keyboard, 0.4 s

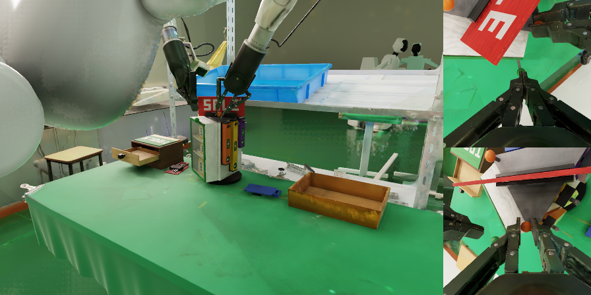R -5 169 975, -42 86 30, 88 46 -8, 16. L -86 150 969, 34 81 -48, 52 -59 -62, 0. Camera 422, 0 28 96, 100 0 0

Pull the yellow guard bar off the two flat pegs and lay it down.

R> x1 L> a14 f3 w16 i8 e13 l6
